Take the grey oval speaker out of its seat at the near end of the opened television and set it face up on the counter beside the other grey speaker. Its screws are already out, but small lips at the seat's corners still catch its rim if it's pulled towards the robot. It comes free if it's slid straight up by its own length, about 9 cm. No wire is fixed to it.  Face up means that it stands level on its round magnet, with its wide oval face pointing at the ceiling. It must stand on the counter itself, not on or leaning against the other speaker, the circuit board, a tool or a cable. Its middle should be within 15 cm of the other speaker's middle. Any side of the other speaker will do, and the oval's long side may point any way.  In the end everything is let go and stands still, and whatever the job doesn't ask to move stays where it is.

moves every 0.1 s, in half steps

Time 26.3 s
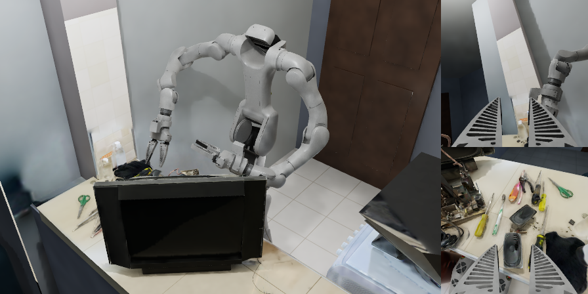C534 R420812670478582446407499536065e453734794 L473762644410470533525526593055e613755651

R511504509
R505504506
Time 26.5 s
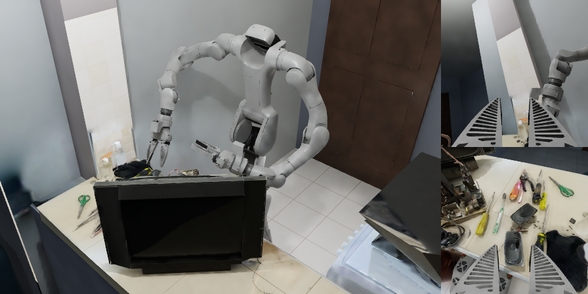C534 R420812671479582447407499536065e454734794 L473762644410470533525526593055e613755651

R504502505
R503504503
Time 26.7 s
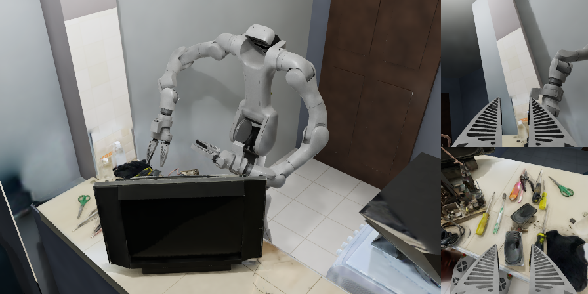C534 R420812671479582447407499536065e454734794 L473762644410470533525526593055e613755651

R503502503
R503502503
hold
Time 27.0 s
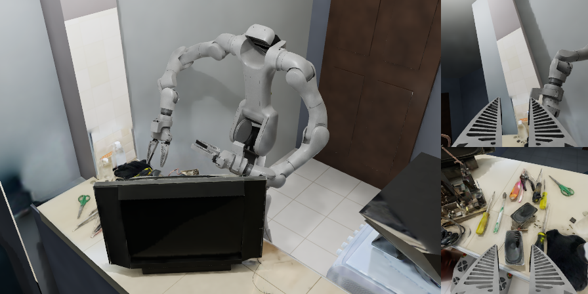C534 R421812671479582447407500536065e454734794 L473762644410470533525526593055e613755651

hold
hold
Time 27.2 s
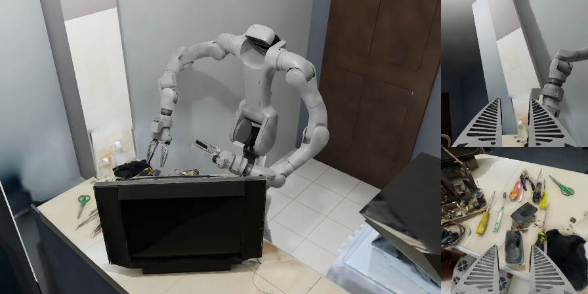C534 R421812671479582447407500536065e454734794 L473762644410470533525526593055e613755651

hold
hold
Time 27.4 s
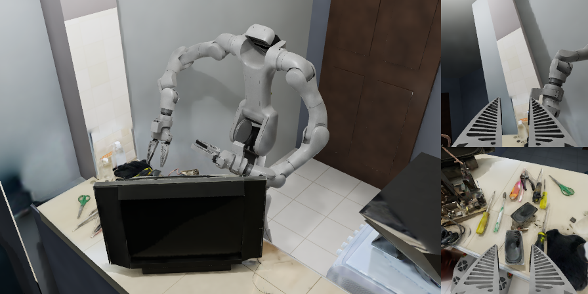C534 R421812671479582447407500536065e454734794 L473762644410470533525526593055e613755651

hold
hold
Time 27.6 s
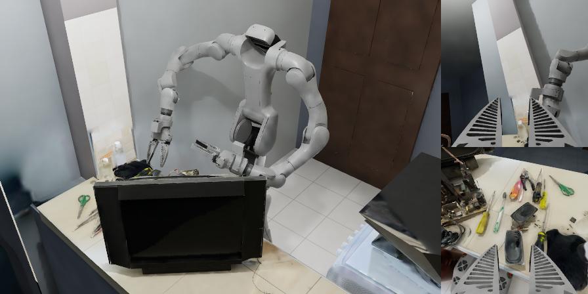C534 R421812671479582447407500536065e454734794 L473762644410470533525526593055e613755651

hold
hold
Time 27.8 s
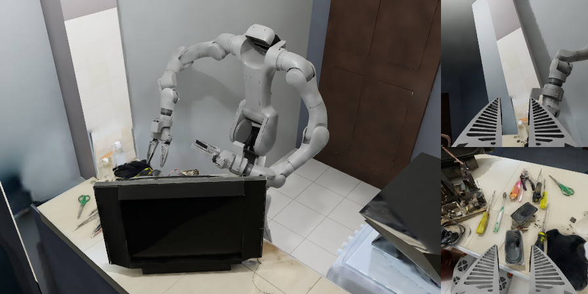C534 R421812671479582447407500536065e454734794 L473762644410470533525526593055e613755651

hold
hold
